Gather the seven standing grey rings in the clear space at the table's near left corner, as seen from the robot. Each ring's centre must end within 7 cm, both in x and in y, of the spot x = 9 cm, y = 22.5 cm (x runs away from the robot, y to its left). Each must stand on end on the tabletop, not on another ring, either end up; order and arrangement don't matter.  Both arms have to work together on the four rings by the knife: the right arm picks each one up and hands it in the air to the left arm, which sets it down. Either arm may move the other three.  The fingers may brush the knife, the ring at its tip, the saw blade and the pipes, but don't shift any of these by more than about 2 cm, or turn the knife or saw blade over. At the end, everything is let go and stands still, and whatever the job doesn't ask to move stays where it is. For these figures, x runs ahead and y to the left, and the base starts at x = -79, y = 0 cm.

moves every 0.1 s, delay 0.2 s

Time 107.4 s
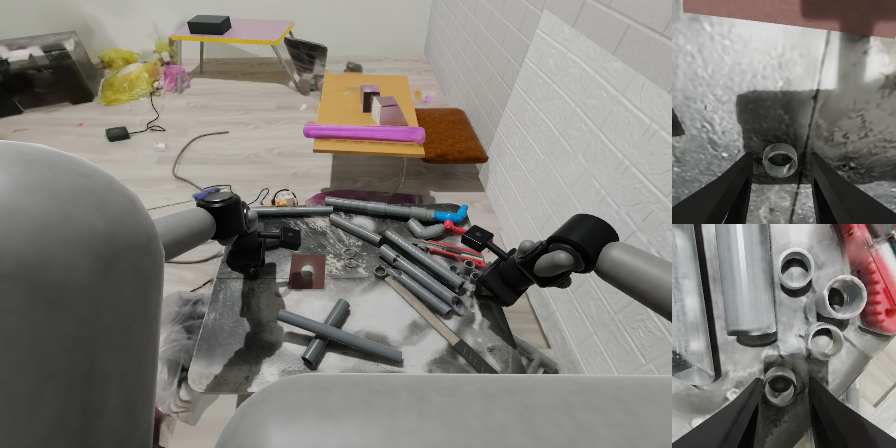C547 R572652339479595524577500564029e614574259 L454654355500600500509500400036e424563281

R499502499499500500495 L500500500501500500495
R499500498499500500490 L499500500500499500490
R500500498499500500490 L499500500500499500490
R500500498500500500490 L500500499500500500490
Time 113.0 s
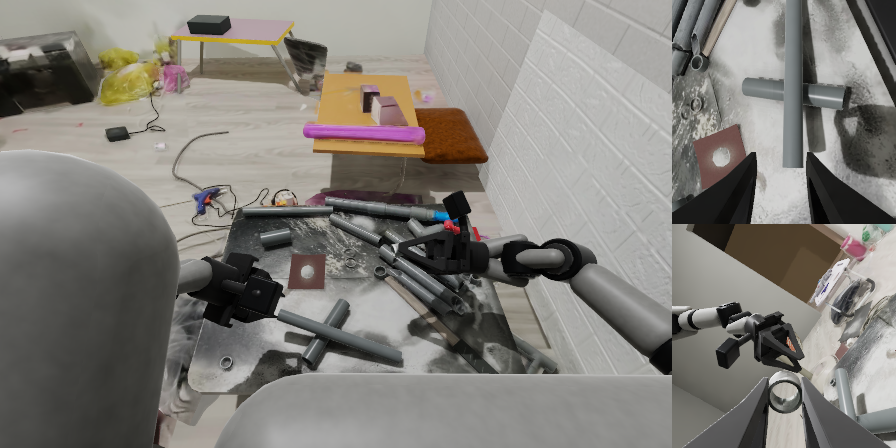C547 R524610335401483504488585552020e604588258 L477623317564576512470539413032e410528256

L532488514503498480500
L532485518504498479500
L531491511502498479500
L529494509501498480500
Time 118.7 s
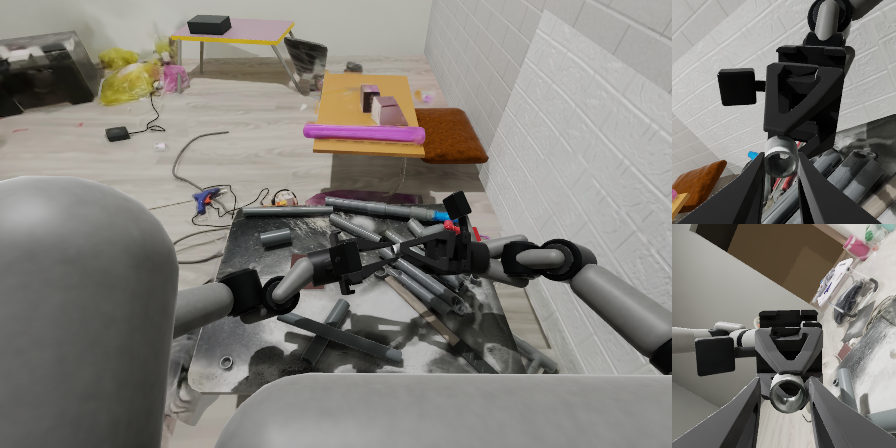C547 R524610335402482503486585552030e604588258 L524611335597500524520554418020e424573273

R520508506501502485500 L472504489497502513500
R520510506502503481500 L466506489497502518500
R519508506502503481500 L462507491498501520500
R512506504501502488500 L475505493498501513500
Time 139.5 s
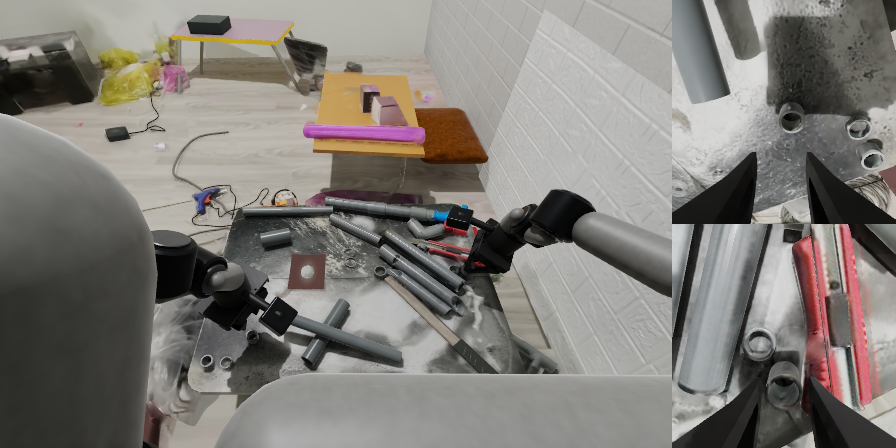C547 R570650354472595515549501587029e610570270 L459639318503600501451503413031e413532263

R500501500500500499490 L510485505503499489500
R500501500500500499490 L521488504503499483500
R500501500500500500490 L523489505502498480500
R500501500500500500495 L522491504502498480500
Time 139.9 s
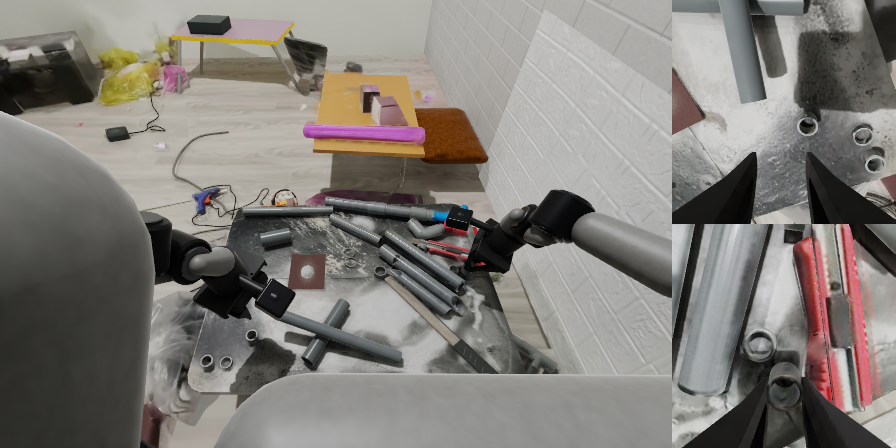C547 R569650354472595515549500587020e610570270 L465630319520598504453514413031e412527260

R501494500500500500495 L522493503502498480500
R501488500500500500495 L523492503501498480500
R501477500499501500505 L524491504502498480500
R499468499498501501500 L524491505502498479500
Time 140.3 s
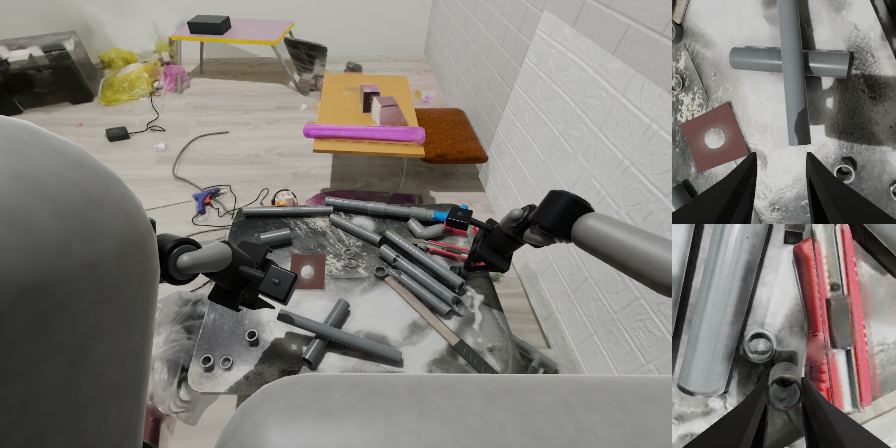C547 R569650354472595515549500587020e609570270 L474626321544589508460528413031e412527259

R494466499497501507500 L525491504502498479506
R491471497496502512500 L526491505502498479506
R486481491493503516500 L527490504502499479500
R480487488492502518500 L526490505502499479500
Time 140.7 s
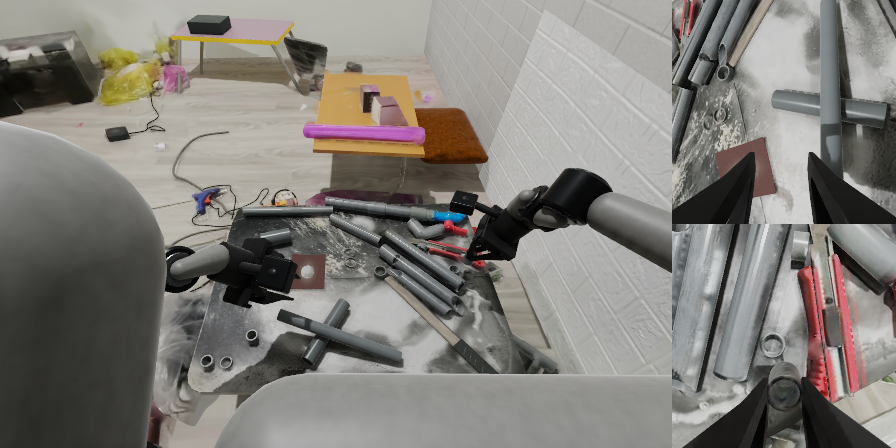C547 R567639354466593514550505586020e612566270 L483622324569571514474542413034e411532261

R477490486491502519500 L526490505502498479500
R478489488491502519500 L526490505502498479500
R479488490492502519500 L526490504503499478500
R478488490492502519500 L526489505503499478500
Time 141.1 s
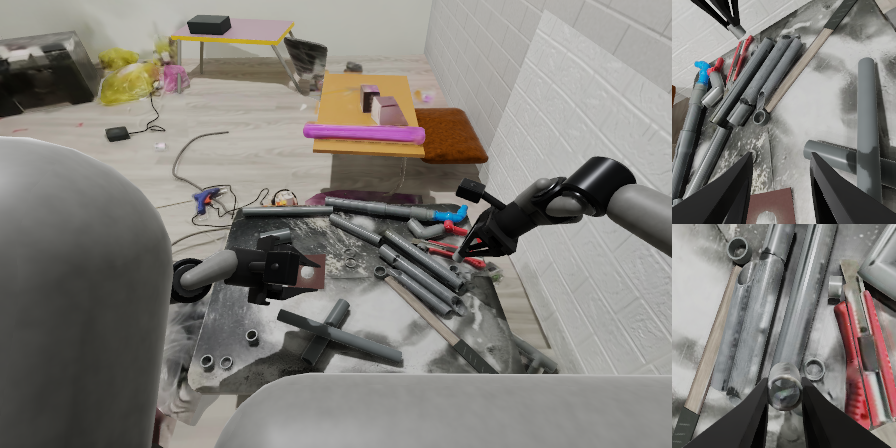C547 R561633350447585508550524583020e613566268 L491619326584552518487549414036e412540264

R479489489492503519500 L526490505502499479500
R477488489492503520500 L526489505502498478500
R478488489492502520500 L526489506502498480500
R478488490492502520500 L527491504502499482500
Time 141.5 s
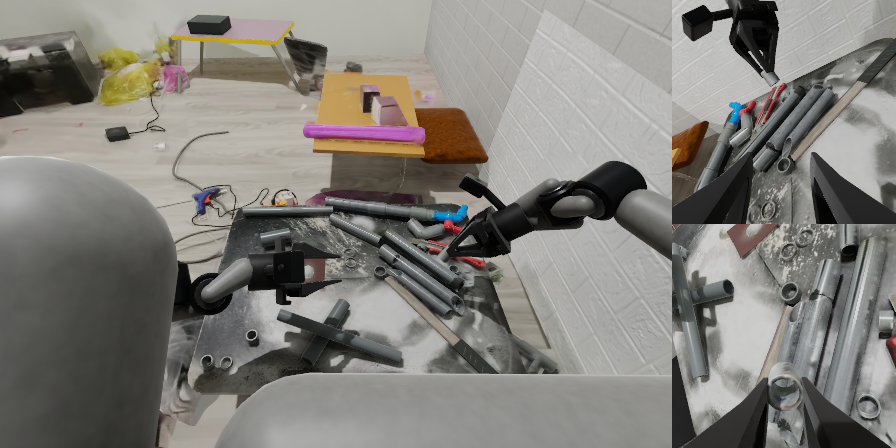C547 R551627346425566502542546578020e613570266 L502614329595522521506555416036e414553268

R478488491492502520500 L526492505501500488500
R478487491492502520500 L525495504501500493500
R478486491492503520500 L520497504501500497500
R479486491492503520500 L516499504
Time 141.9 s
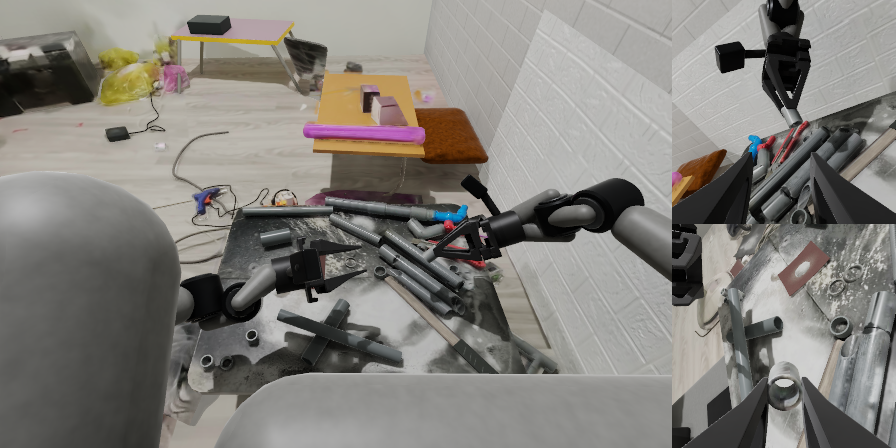C547 R544623343412547498531562572020e612574264 L510612331597503524519553418036e418564270

R479487491492502520500 L510499503
R479487491492502520500 L507499502
R481486492493503518500e488521490 L504499501
R484488494494502516500e488519490 L502499500
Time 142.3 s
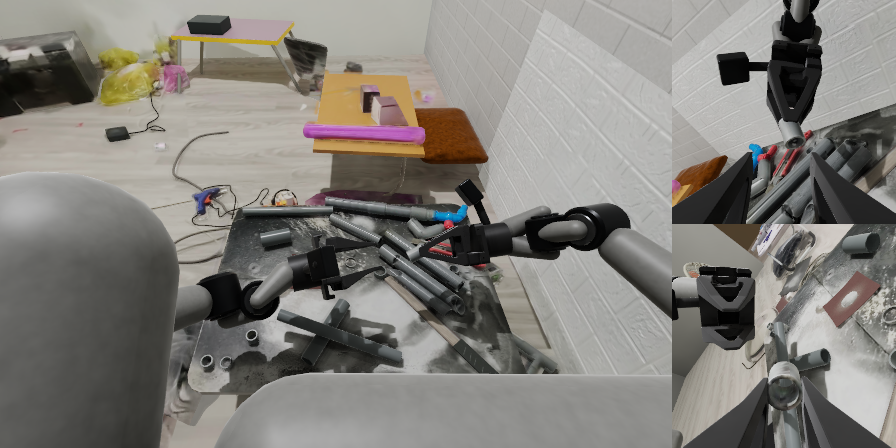C547 R534618339402518498513577562020e608581261 L517611333597500524520553418036e421568271

R487491493495501513500
R491493495496500508500
R493494496497500506500
R493493496497500507500
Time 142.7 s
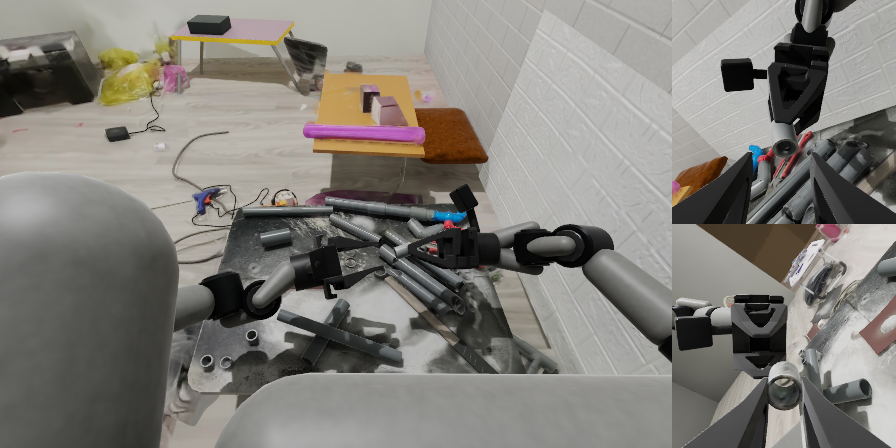C547 R529614337400499501500582557020e604588258 L517611333597500524520553418036e421568272

R493493496497500508500
R493495496497501507500
R493493497497501507500
R496495497498500505500
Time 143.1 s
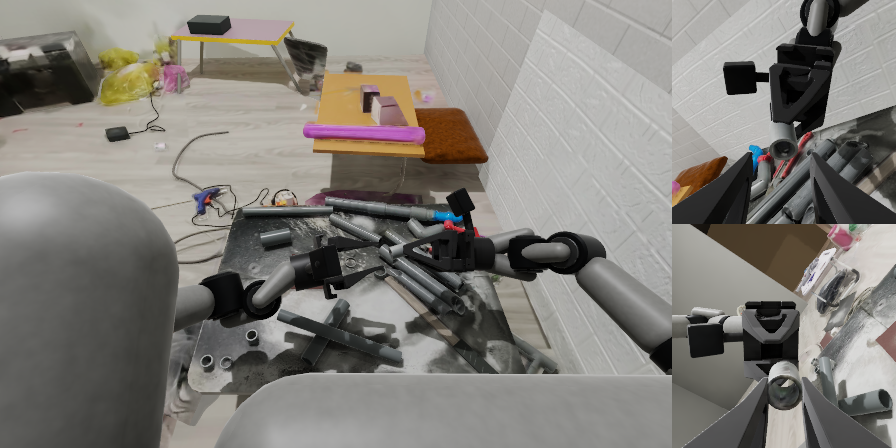C547 R527613336400492502495583555020e603590257 L517611333597500524520553418036e421568272

R497496498498500503500
R496496498498500504500
R497497499499500503500
R498497499
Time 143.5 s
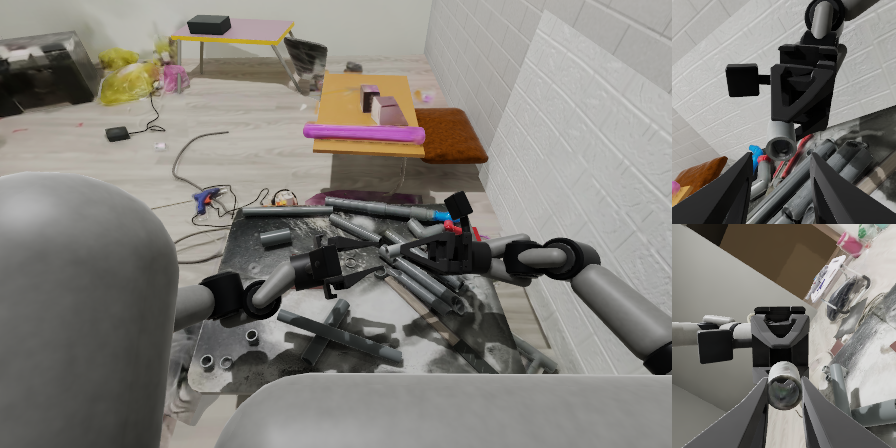C547 R525611335401486503490584553020e602591256 L517611333597500524520553418036e421568272

R499497499
R500498500
R500498500
R499497499
R499497499
R500498500
R500498500
R499497499
R499497499
R500498500
R500498500
R499497499
R499497499
R500498500
R500498500
R499497500
R499497499
R499497499
R500498499
R500498500
R500498500
R499497499
R499497499
R500498500 L504500501
R500498500 L507500502
R499497499 L511501504
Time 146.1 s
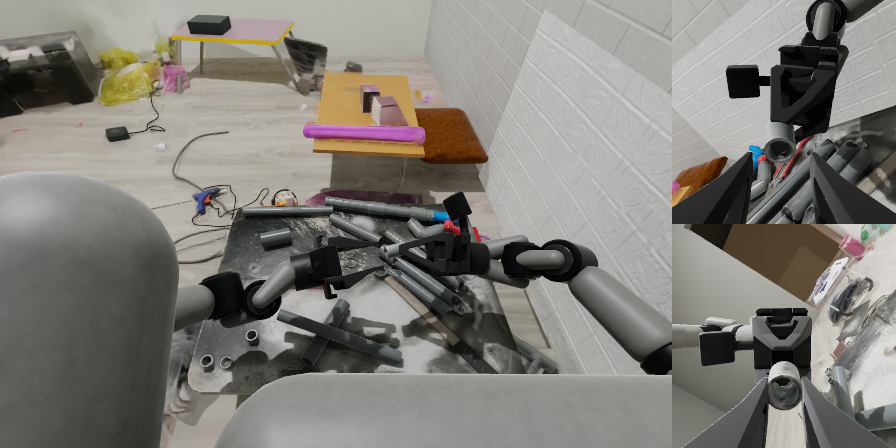C547 R524611335401484503488584552020e601592256 L518611333597500524520553418036e421568272

R499497500 L513501505
R500498500 L511501504
R500498499 L507502503
R499497499 L502503502499500501495
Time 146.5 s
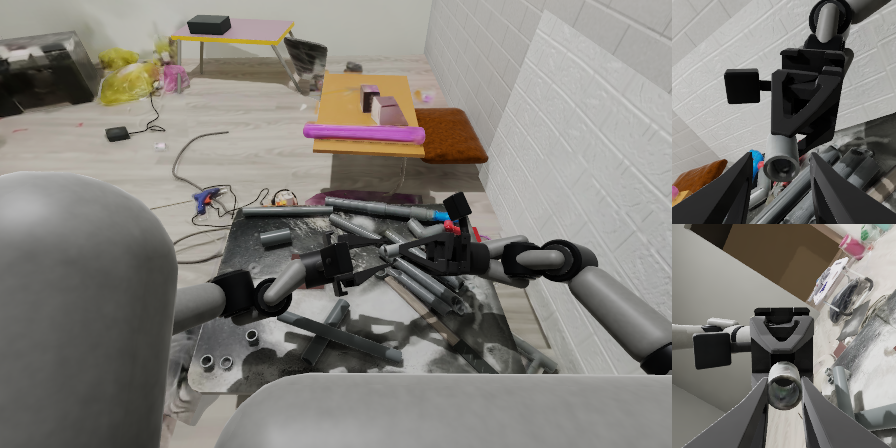C547 R524611335401484503488584552020e601592256 L522611334597499524521553418036e423570273

R499497500 L501503501499500501495
R500498500 L500502501500500500490
R500497499 L499501501500500500490
R499497499 L499501500500500500490
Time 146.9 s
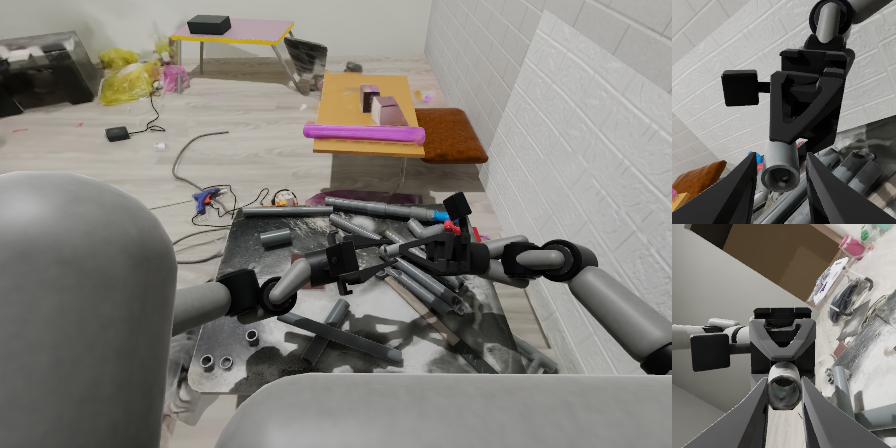C547 R524611335401484503488584552020e601592256 L523611334597499524521553418031e424571273

R500498500 L499500500500500500490
L499500500500500500490
R499497499 L499500500500500500495
R499497499 L499500500500500500495
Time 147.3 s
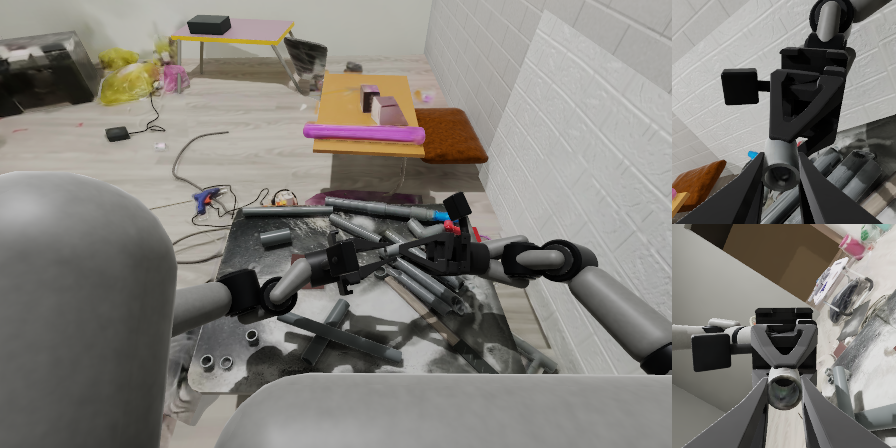C547 R524611335401484503488584552020e601592256 L523611335597499524521553418020e424571273

R500498500499500501514 L499500500500500500495
R501498500499500501510 L499500500500500500505
R502498500500500501506 L498499499
R504498501 L496499499
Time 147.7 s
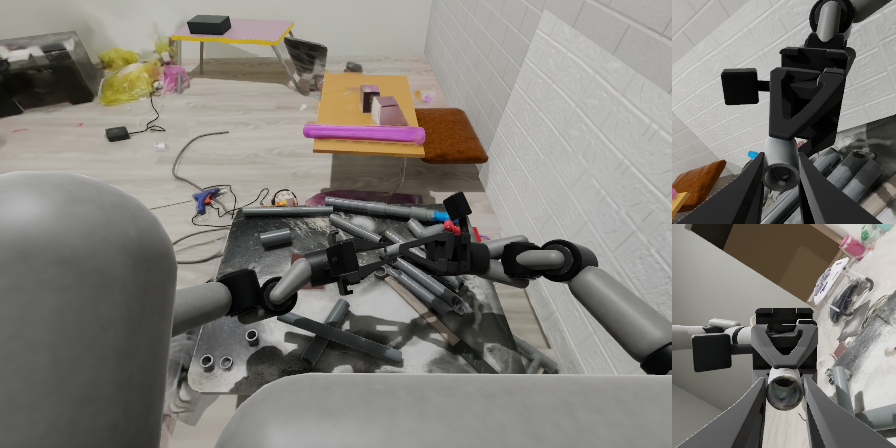C547 R524611335401484503488584552027e601592256 L523611335597499524521553418020e424571273

R509499502 L491500498500500501500
R512498503500499500500 L487500498
R515502504502499494500 L479503497499501506500
R515503506504498489500 L476504496498501511500
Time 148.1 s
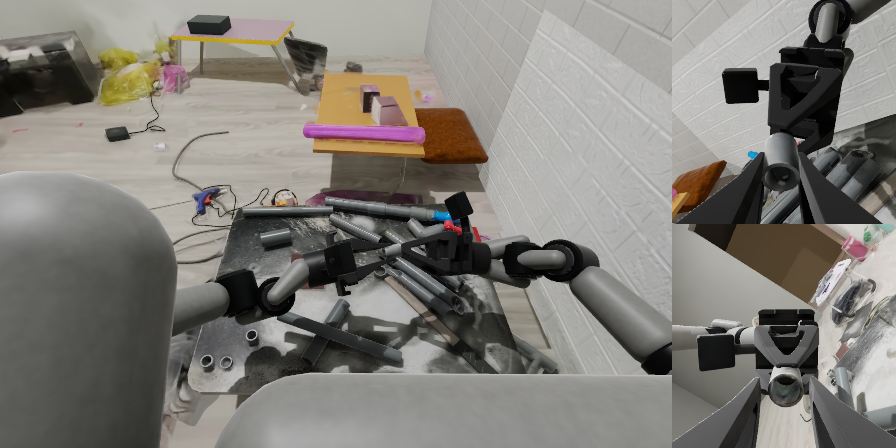C547 R525611335402483503487584552030e602591256 L522612334597500524521553418020e423570273

R515505507507497484500 L470505497497501516500
R513506507507497482500 L467507497497501518500
R512507505507497481500 L465508497497501519500
R511506505507497481500 L465508498497501519500
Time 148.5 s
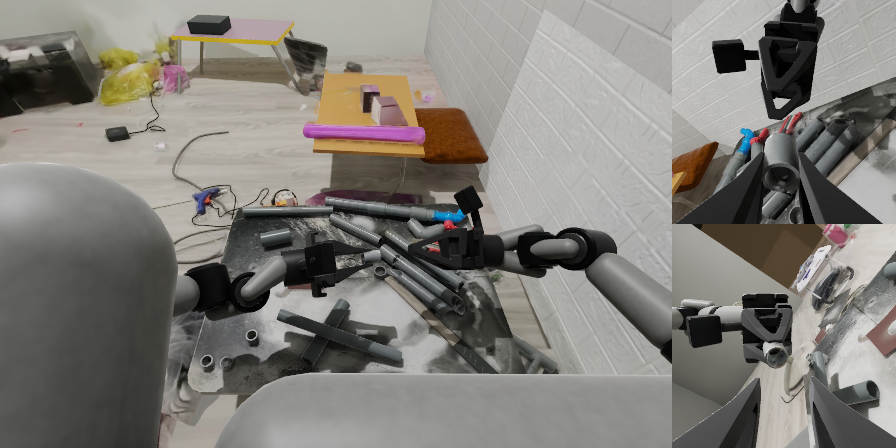C547 R531614337400498501499582557030e605587258 L512613332596515522510554416020e418561271

R511507505507496480500 L466507497497502519500
R511508505507496480500 L465507497497501519500
R512507506507497481500 L466507497497501519500
R512507505507497481500 L466507497497501519500
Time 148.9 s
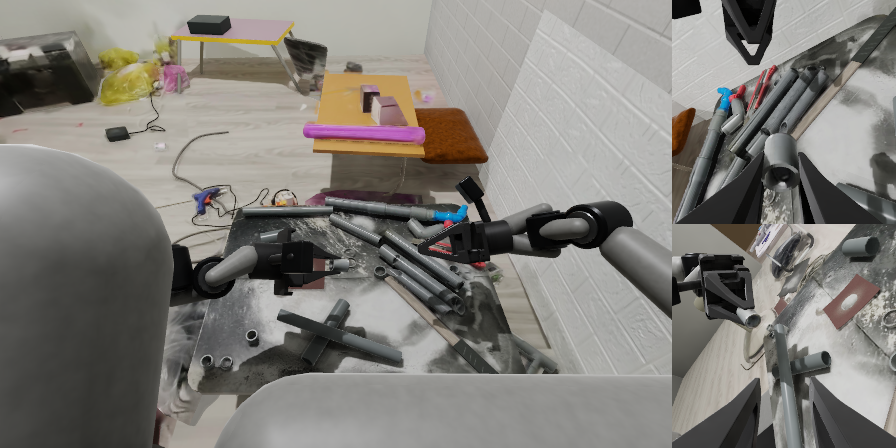C547 R535617339402522499516575564030e608581261 L500616331591538519496552415020e414548268

R512507505507497481500 L466507497497501519500
R512506506507497481500 L465507496497501519500
R512506506507497481500 L465508495497502519500
R512506506508497481500 L465507496497502519500
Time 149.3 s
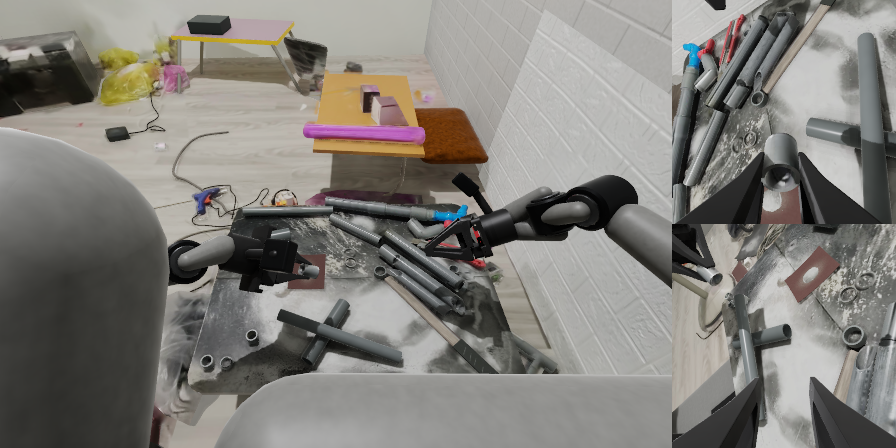C547 R540621342413550499533560573030e611575264 L486620330577563515480545413020e412537264

R512506506508495482500 L466506496497501518500
R513506506508494482500 L467506496497501518500
R512505506509493483500 L468507496497501517500
R512503507510492484500 L470506496498501517500
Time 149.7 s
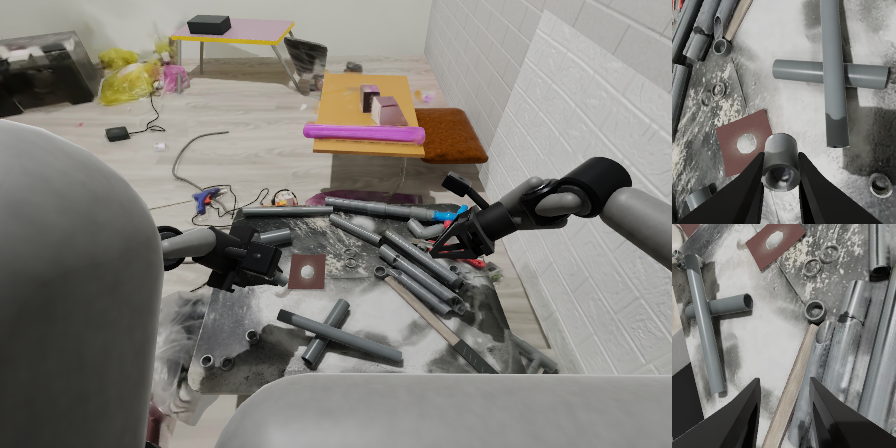C547 R543625344427568501542544580030e612571267 L474622329561578511469536412020e412530262

R512503507510490485500 L471505495498501516500
R510502507510489486500 L472505496497501515500
R509502506508488487500 L470507497497501516500
R509502505507487487500 L470509496498501516500
